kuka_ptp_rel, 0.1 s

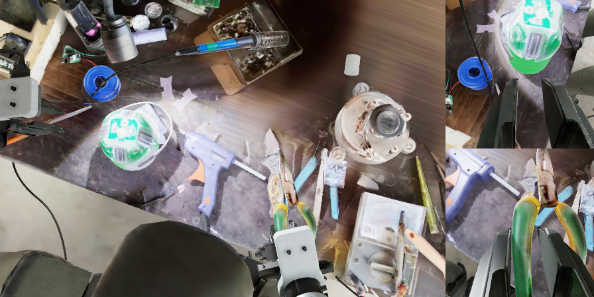R joints -2 -58 47 -43 40 21 -25, 168 -78 77, 63 44 -64, 56 -83 -1, 21. L joints 18 80 11 13 -42 -12 -74, 183 274 131, 24 -68 -69, -92 -38 6, 19. Camera 111 -7 1017, 14 6 -99, 39 -92 0

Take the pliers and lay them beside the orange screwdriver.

R: PTP_REL {A1 -0.90, A2 -0.51, A3 0.16, A4 -0.27, A5 0.09, A6 0.62, A7 1.11}
R: GRIP(0.0)
L: PTP_REL {A1 -0.62, A2 0.64, A3 -0.61, A4 -1.66, A5 0.08, A6 0.91, A7 0.43}
L: GRIP(18.5)
